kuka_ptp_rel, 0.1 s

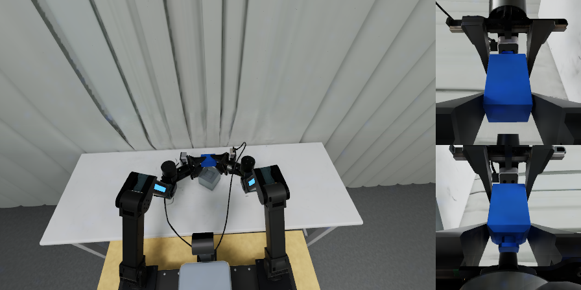R joints 9 126 56 68 -52 90, 466 -39 210, 48 88 -1, 3 0 100, 46. L joints -15 125 56 68 44 -90, 456 1 210, 51 -86 -2, -2 1 -100, 46. Camera -97 -37 1002, 64 -3 -77, -5 -100 0

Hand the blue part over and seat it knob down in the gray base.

R: PTP_REL {A1 0.06, A2 -0.10, A3 0.02, A4 -0.08, A5 0.06, A6 -0.12}
R: GRIP(58.1)
L: PTP_REL {A1 0.02, A2 0.00, A3 -0.01, A4 -0.10, A5 -0.26, A6 0.00}
L: GRIP(32.8)
